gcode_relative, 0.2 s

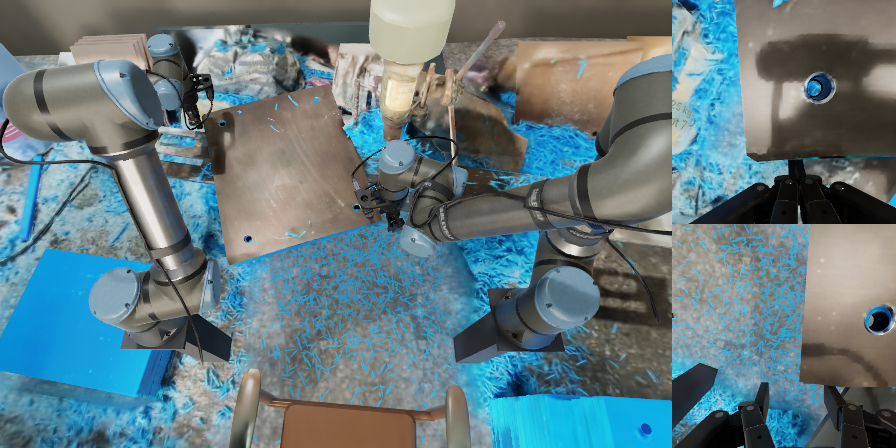R 281 -135 19, 1 -1 -100, 94 35 1, 55. L 636 473 22, 0 1 -100, -95 -30 0, 1. Camera -228 -15 1005, 45 2 -89, 1 -100 -2

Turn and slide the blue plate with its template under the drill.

T1 G91 G1 X-5.1 Y4.0 Z0.1 A0.2 B0.0 C-0.5 S54.9
T2 G91 G1 X1.4 Y0.2 Z-0.2 A-0.1 B0.3 C-0.6 S0.0
